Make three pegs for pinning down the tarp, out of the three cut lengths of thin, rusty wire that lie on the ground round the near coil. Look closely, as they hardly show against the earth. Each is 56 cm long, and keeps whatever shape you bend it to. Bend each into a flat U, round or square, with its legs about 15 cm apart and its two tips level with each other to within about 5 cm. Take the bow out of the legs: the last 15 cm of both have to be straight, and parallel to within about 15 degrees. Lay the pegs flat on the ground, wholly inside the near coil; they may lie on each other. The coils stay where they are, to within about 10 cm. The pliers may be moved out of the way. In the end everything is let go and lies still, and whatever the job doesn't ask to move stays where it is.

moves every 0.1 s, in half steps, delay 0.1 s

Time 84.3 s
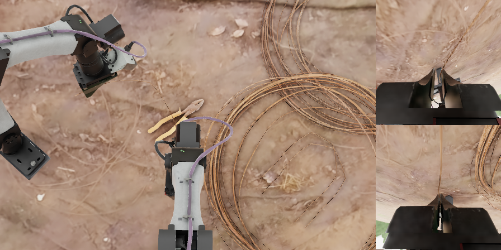C572 R491805301483599502598517494000 L433804371508598483542481411006

L500500503503500500495
R501498496 L500502503
R501498496
R501498496
R497498500497504500500 L503502500502496501500
R492498504497506500500 L508502496502492501500
R484500515497516500500 L516502485502480501500
R476498527497526500500 L525502476502470501500
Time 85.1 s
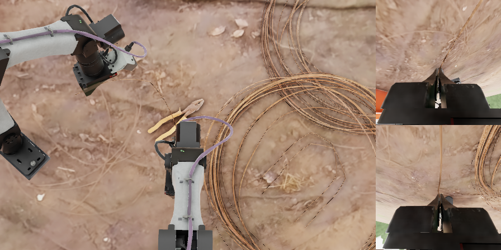C572 R491805301483599502598517494000 L433804371508598483542481411001

R467498538497536500500 L533500465500460500500
R462500549497540500500 L538500458500456500500
R461500553500542500500 L541498453500454497500
R461500558500542500500 L544496450498454496500
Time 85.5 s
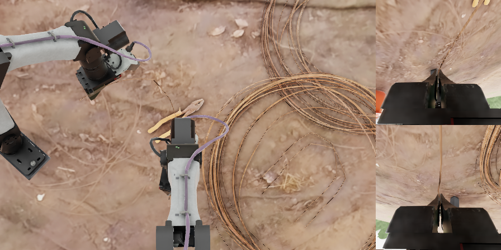C572 R486805304483599502596517480000 L437805367508599487556485419001

R462500559503542500500 L545494448496458495500
R464502563503542500500 L545494451497462493500
R469502564503546500500 L542494449496474492500
R471502568506548499500 L540494448496484492500
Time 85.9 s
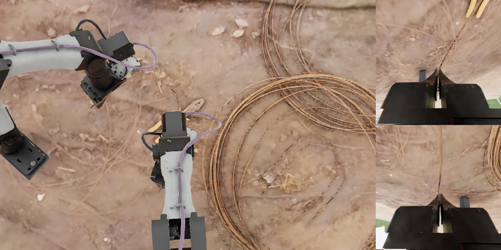C572 R482804309484599503592516465000 L441806361509599490570487429001

R472502569506550499500 L538492448495494494500
R475502566507546500500 L534492450495502494500
R479502564507540500500 L528492454493506493500
R481500563510536500500 L526492457493512493500
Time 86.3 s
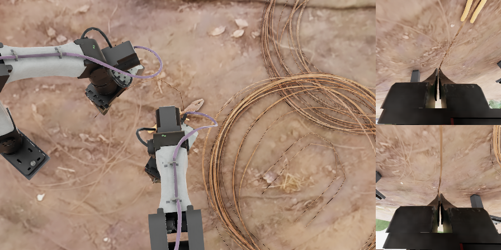C572 R479805312486599503585514448000 L444806357509599492574488434001

R483498564510532500500 L526492457491514491500
R484500563512530501500 L526492457493516493500
R484500563512528501500 L525492459493516493500
R484500560512526501500 L524492460492518494500
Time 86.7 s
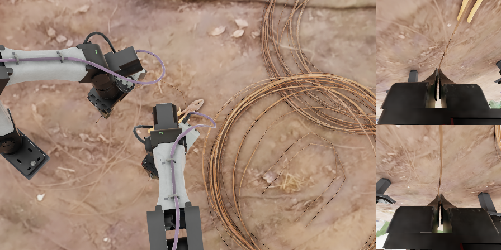C572 R477805314487599503579513440000 L446806355510599492574488433001

R485500561513524499500 L524492463490518493500
R488500558514520501500 L523492468490516493499
R491500553514514501500 L521492468490516493499
R492500551514510501500 L520492470490514493499
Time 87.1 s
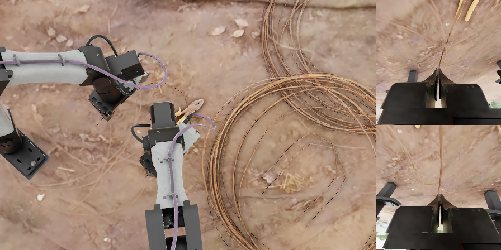C572 R476805315487599504574512434000 L446806354510599493573488432001

R492500551514508501500 L518492471490514493499
R494500550514506501500 L518492471490514493499
R495500551514506501500 L518492471490514493499
R496500546514504501500 L517494473490512493499
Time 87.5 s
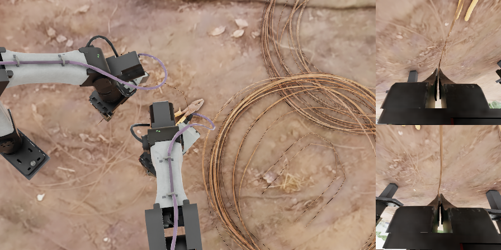C572 R476805317488599504572512431000 L447806353510599493572488431001

R496500539514502501500 L516494477489510495499
R497500532513498499500 L511494481489508495499
R498500526512498501500 L510496483488506496499
R500500520510496500500 L506498482490504497499
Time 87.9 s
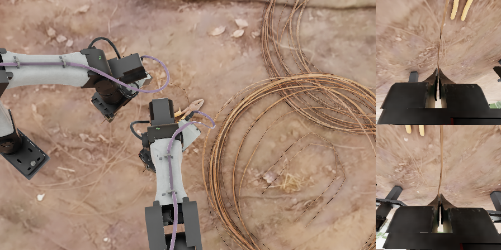C572 R475805320488599507570514430000 L449805352511599492569487428001

R499498514507496500500 L502500484491502499499
R499498509506494499500 L498502489494500501499
R500498507504496501500 L497502493
R501498506 L495504496
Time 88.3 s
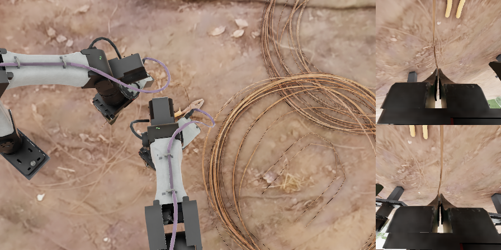C572 R475805321488599509570515430000 L449804351513599489567483428001

L496504499
L494504501
L495504504
L495504504
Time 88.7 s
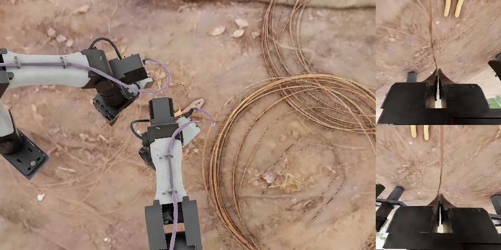C572 R475805322488599510571515431000 L450804350513598488567482428001

L495502504
L495502504
L495502504
L495502504
L496502502
L496502502
L496502502502498501540
L496502502502498501540
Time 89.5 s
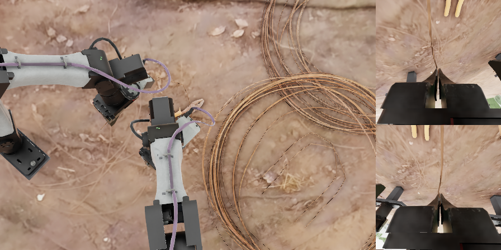C572 R475805323488599512572517432000 L450804349512598487567482428013

R500498490 L495502506502498501540
R504508461484502498500 L493502520506494502521
R504510451480502498500 L493504520508494503515
R505510452480504498500 L494504518508496503505
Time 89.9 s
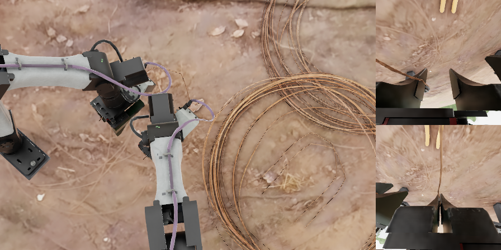C572 R475804328487597519572522434000 L450804347513598484566480427057

R506510455480504498500 L494504518506496502500
R505510459482504497500 L494502515506496502500
R503508465486502499500 L495502514506496502500
R502506477491502499500 L497496508
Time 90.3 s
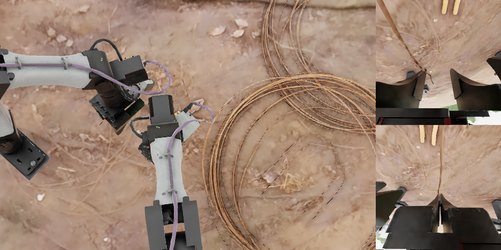C572 R475805324488598513572518432000 L450804349512598486567482428060

R503500490 L498490503
L499472502
R500496503 L500456500
R510496500 L499432504
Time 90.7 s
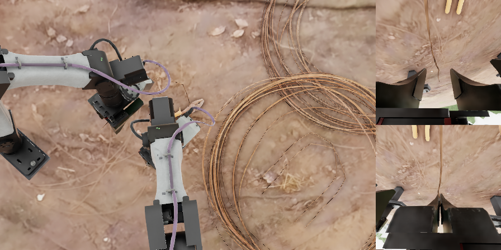C572 R475805322488599511571516432000 L448804349510599487567484428060

R521496495 L501414513500500493500
R548496485 L490406525501500491500
R573492481 L477406532500500493500
R608488474506498502500 L464420533
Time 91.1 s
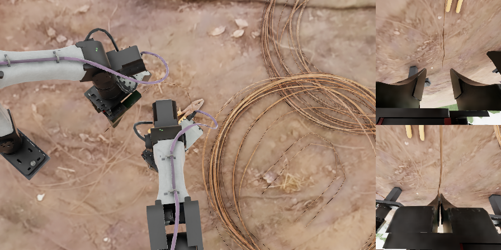C572 R481807319489599508570514430000 L447794353511599488569484429060

R625486467507494500500 L459434532500506497500
R637488461506490502500 L465448524501508496500
R639490455506488502500 L477456518501508496500
R640492451506484502500 L491464509500508493500
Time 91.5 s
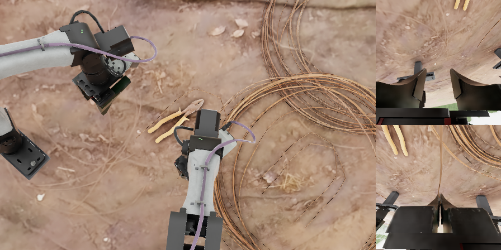C572 R500806314490599509566514427000 L441789358509599487570485430060

R638492447506482502500 L500468503501506491500
R636492445506482502500 L504472501503504490500
R638490447506482502500 L507474500503504490500
R638490452506480502500 L509474501503502490500
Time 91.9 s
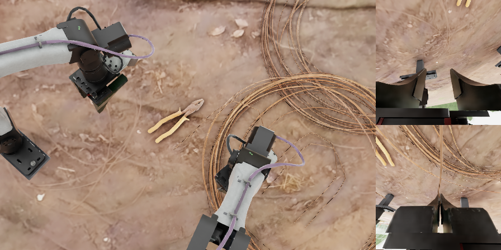C572 R524806304490599510565514426000 L439788358508599486569485429060

R644492459506480502500 L507476500503502490500
R644502459503480502500 L510478500501502491500
R640508451501482506500 L507484500500502493500
R638508449501482506500 L506492499
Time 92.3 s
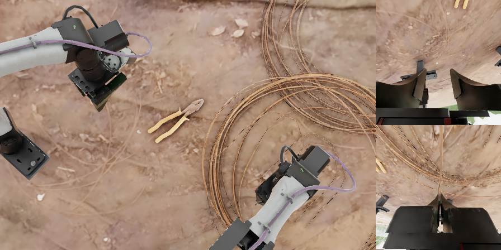C572 R549804296491599512566515427000 L440785359511599488567484428060

R637508451501482506500 L502500497
R622520455501484506500 L502500497
R608534457500484507500 L502500497
R581558463499486509500
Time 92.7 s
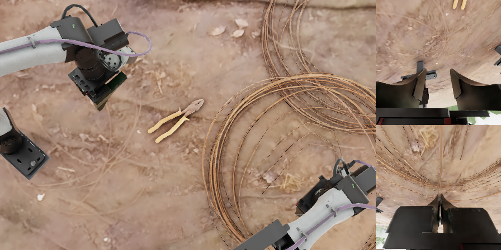C572 R575806288491599512568515428000 L440785359512599488567483428060

R568576471500486507500
R551598478500488507500
R548610485502490504500
R551618490506492499500
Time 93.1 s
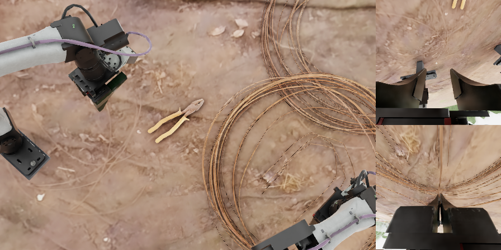C572 R582816283486599510569516429000 L440785359512598487567482428060

R558618495506494495500
R558604498507494493500
R556592501509494491500
R545570503506494492500
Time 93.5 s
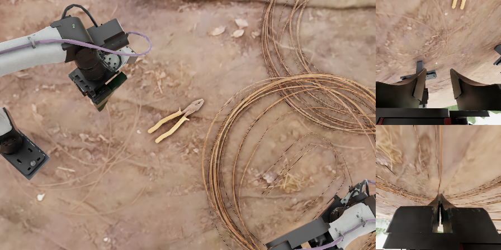C572 R586832281484598509569517430000 L440785359512598487567482428060

R538554503506494492500
R529536504506496495500
R525526503505496496500
R522522501505496496500
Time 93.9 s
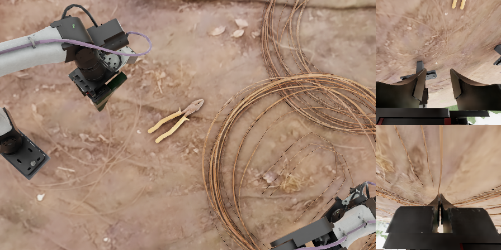C572 R589837281486599510570517431000 L440785359512598487567482428060

R517522500
R513524499
R513524499
R512520501
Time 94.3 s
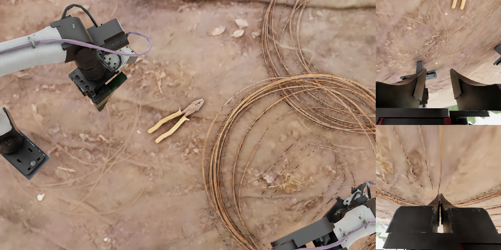C572 R590838281487599510571517431000 L440785359512598487567482428060

R508512503
R504504505
R504498505
R502498504
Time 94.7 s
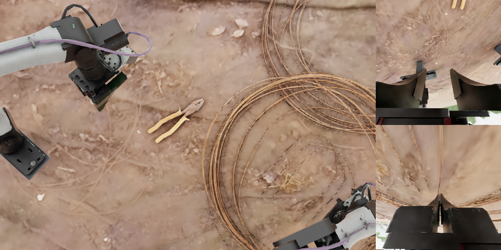C572 R591841281487599511571517432000 L440785359512598487567482428060

hold
hold
hold
hold
R497500500499502502530
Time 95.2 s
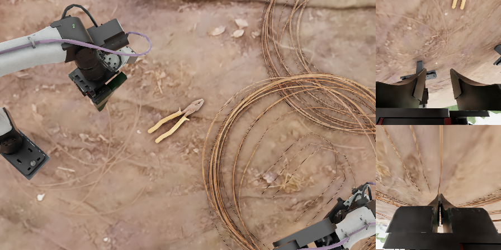C572 R592840281487598512572517432000 L440785359512598487567482428060

R497500500499502502530
R497500500499502502521
R496500499
R496500499
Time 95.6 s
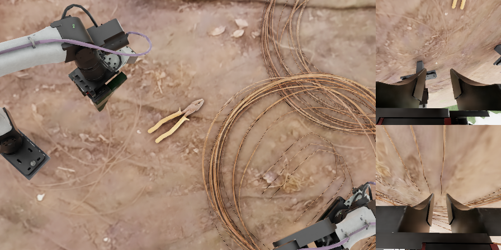C572 R592840281488598512572517432029 L440785359512598487567482428060

R496500499
R496502499
R494490498
R494480498
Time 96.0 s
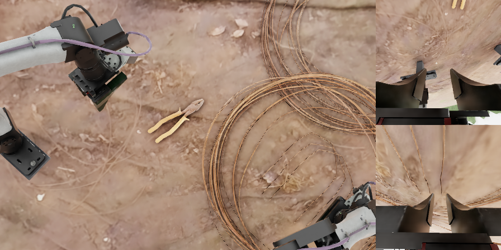C572 R592840281488599512572517432029 L440785359512598487567482428060

R493452500500500500500
R494424501
R491386513505500489500
R490346525510502480500
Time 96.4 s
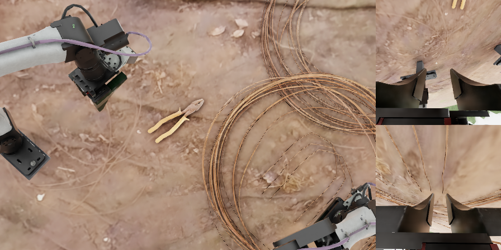C572 R590839280485598511571518432029 L440785359512598487567482428060

R481322540518502469500
R470320555524502460500
R455338569528502454500
R456354577530504448500
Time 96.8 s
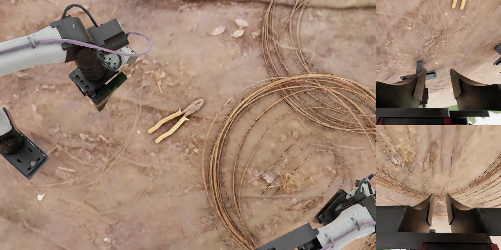C572 R586815284497598517572514432029 L440785359512598487567482428060

R464362580534506443500
R472362579536508440500
R487374569534510443500
R495384558530512448500
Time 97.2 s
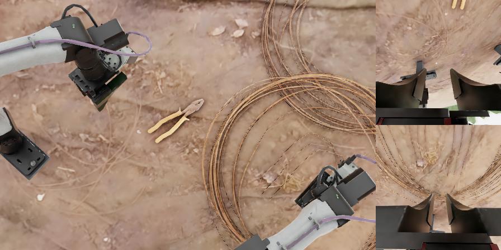C572 R574796295516594531575509434029 L440785359512598487567482428060

R507412542523512458500
R509434529517510466500
R515454516513510472500
R517464510509508477500
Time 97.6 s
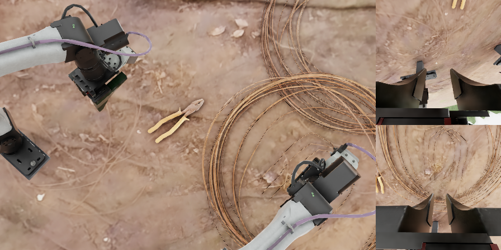C572 R572786302530587538574505433029 L440785359512598487567482428060

R520466507508506479500
R520464507508504479500
R517464507510502480500
R517464507510502480500
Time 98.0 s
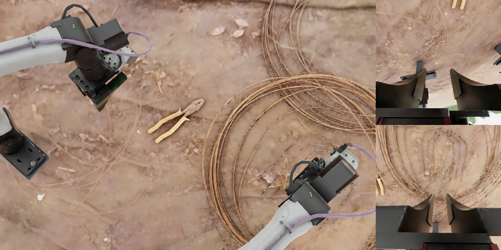C572 R572786301532587538573503431029 L440785359512598487567482428060

R516466509509502481500
R514474508507502487500
R508490506503502492500
R504500501
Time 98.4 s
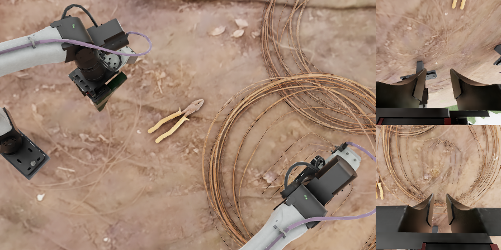C572 R574782302538583541572501431029 L440785359512598487567482428060

hold
hold
hold
hold
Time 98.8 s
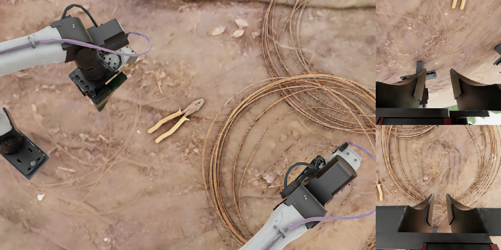C572 R574782302539583540572500431029 L440785359512598487567482428060

hold
hold
hold
hold
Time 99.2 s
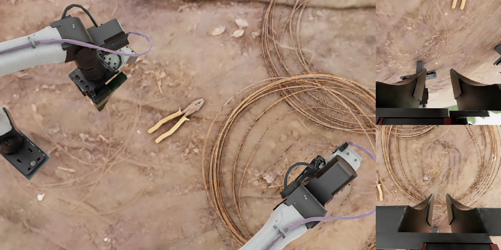C572 R574782302539583540572500431029 L440785359512598487567482428060

hold
hold
hold
hold
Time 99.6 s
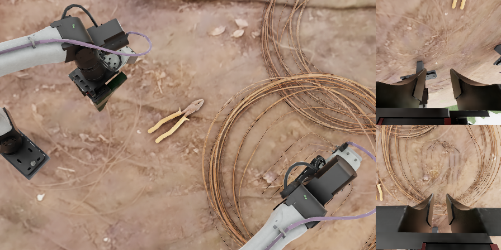C572 R574782302539583540572500431029 L440785359512598487567482428060

hold
hold
hold
hold
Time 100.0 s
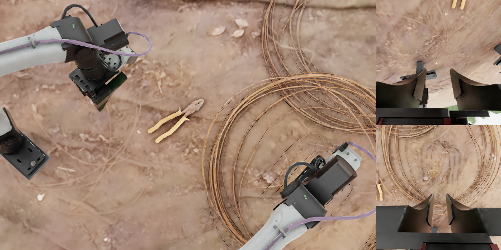C572 R574782302539583540572500431029 L440785359512598487567482428060

done
